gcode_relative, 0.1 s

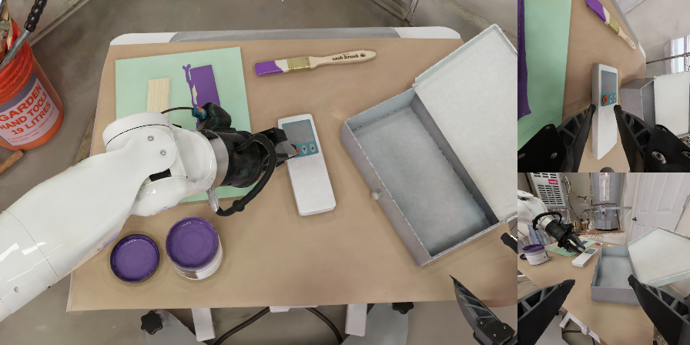R 288 -230 114, 82 46 -35, 49 -87 0, 84. L 476 -5 40, 29 -69 -67, 9 -67 73, 35. Camera 173 55 719, 39 -3 -92, -7 -100 0

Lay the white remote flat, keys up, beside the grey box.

T1 G91 G1 X0.0 Y0.0 Z0.0 A0.0 B0.0 C0.0 S84.7
T2 G91 G1 X-1.2 Y4.5 Z10.0 A2.4 B1.0 C0.9 S35.7
